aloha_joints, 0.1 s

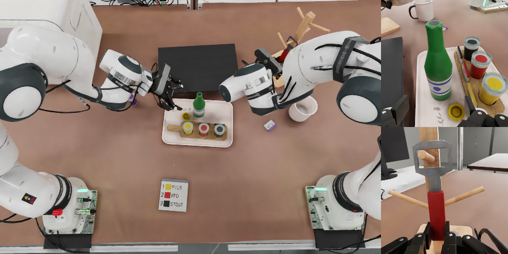R joints 40 30 3 -120 -78 101 152, 544 -352 132, 57 -76 -30, -80 -60 0, 22. L joints -26 23 -12 -128 -85 137 143, 380 67 94, -20 -76 -62, -97 25 0, 82. Camera -96 26 1037, 35 1 -94, -1 -100 -2
[-0.451, 0.407, -0.207, -2.239, -1.491, 2.393, 2.499, 0.93, 0.695, 0.526, 0.059, -2.103, -1.364, 1.769, 2.662, 0.25]

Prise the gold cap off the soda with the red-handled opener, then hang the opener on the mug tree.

[-0.451, 0.407, -0.207, -2.239, -1.491, 2.393, 2.499, 0.93, 0.697, 0.541, 0.050, -2.097, -1.398, 1.779, 2.669, 0.00]
